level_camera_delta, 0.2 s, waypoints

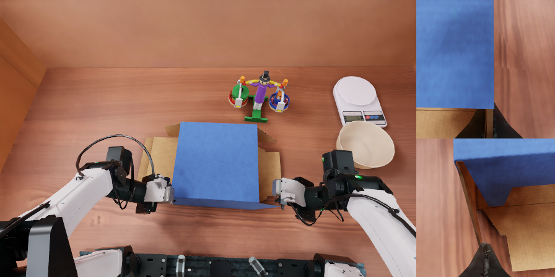R 172 661 125, -61 79 9, 16 1 99, 0. L -138 675 136, 71 70 -5, -7 0 -100, 2. Camera 752, -4 90 44, 100 4 0

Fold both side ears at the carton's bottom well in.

R514502476502508500500 L500500500500500500498
